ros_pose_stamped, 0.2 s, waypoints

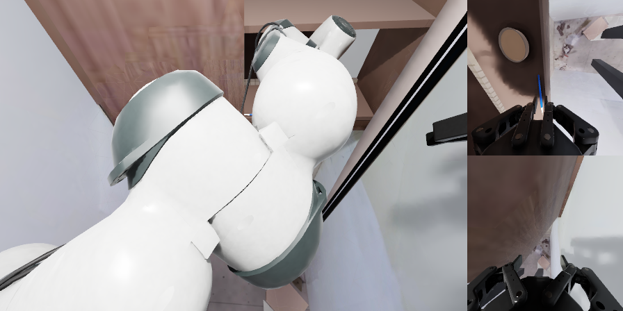R 311 -355 1769, 47 0 -88, 1 -100 1, 89. L 659 -83 1525, 24 37 -90, -97 1 -26, 21. Camera 61 -20 2045, 60 7 -80, 7 -100 -4
right_pose: {position: {x: 0.3108, y: -0.3551, z: 1.7690}, orientation: {x: 0.970, y: 0.003, z: 0.243, w: 0.002}}
right_gripper: {position: 0.0886}
left_pose: {position: {x: 0.6586, y: -0.0829, z: 1.5249}, orientation: {x: -0.701, y: 0.675, z: 0.043, w: 0.225}}
left_gripper: {position: 0.0208}

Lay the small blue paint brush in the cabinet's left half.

right_pose: {position: {x: 0.3103, y: -0.3545, z: 1.7694}, orientation: {x: 0.970, y: 0.003, z: 0.244, w: 0.003}}
left_pose: {position: {x: 0.6653, y: -0.0785, z: 1.5250}, orientation: {x: -0.699, y: 0.673, z: 0.047, w: 0.239}}
left_gripper: {position: 0.0210}
